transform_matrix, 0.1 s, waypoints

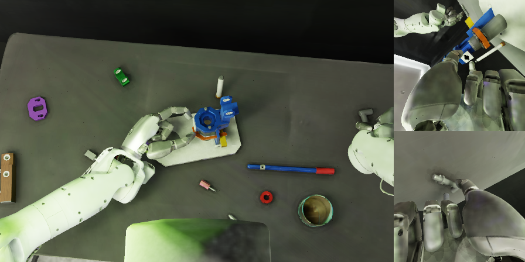R 496 -454 35, 23 5 -97, -22 98 0, 34, tips -52 -69 200, -50 -112 199, -29 -73 101, -9 -77 96, 10 -85 87. L 465 19 115, 17 -95 -25, 98 18 0, 34, tips -47 75 196, -45 116 195, -23 80 98, -2 81 92, 15 86 84. Camera 175 2 1053, 28 0 -96, 0 -100 0
right matrix: -0.947 -0.222 0.231 0.496 -0.216 0.975 0.048 -0.454 -0.236 -0.004 -0.972 0.035; gripper: 0.034; thumb: -0.052 -0.069 0.200; index: -0.050 -0.112 0.199; middle: -0.029 -0.073 0.101; ring: -0.009 -0.077 0.096; little: 0.010 -0.085 0.087
left matrix: -0.047 0.984 0.171 0.465 0.250 0.177 -0.952 0.019 -0.967 -0.002 -0.255 0.115; gripper: 0.034; thumb: -0.047 0.075 0.196; index: -0.045 0.116 0.195; middle: -0.023 0.080 0.098; ring: -0.002 0.081 0.092; little: 0.015 0.086 0.084

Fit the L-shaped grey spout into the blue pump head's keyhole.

right matrix: -0.949 -0.221 0.225 0.494 -0.213 0.975 0.056 -0.454 -0.232 0.005 -0.973 0.019; gripper: 0.024; thumb: -0.051 -0.072 0.199; index: -0.049 -0.109 0.198
left matrix: -0.051 0.983 0.179 0.463 0.253 0.186 -0.949 0.037 -0.966 -0.003 -0.258 0.117; gripper: 0.036; thumb: -0.046 0.075 0.196
